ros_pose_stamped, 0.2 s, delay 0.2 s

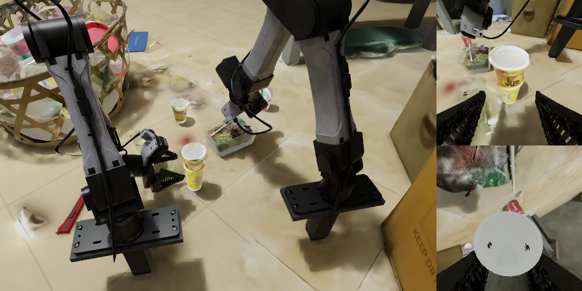R 411 -171 139, 62 -47 -62, 78 40 47, 46. L 211 111 101, 12 -93 -36, -99 -14 1, 82. Camera -331 102 679, 71 -14 -69, -20 -98 0
right_pose: {position: {x: 0.4113, y: -0.1705, z: 0.1390}, orientation: {x: 0.547, y: 0.716, z: 0.000, w: 0.434}}
right_gripper: {position: 0.0459}
left_pose: {position: {x: 0.2113, y: 0.1107, z: 0.1013}, orientation: {x: 0.623, y: -0.538, z: 0.424, w: 0.377}}
left_gripper: {position: 0.0816}

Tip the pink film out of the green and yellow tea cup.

right_pose: {position: {x: 0.3897, y: -0.1927, z: 0.1445}, orientation: {x: 0.650, y: 0.673, z: 0.136, w: 0.324}}
right_gripper: {position: 0.0447}
left_gripper: {position: 0.0806}
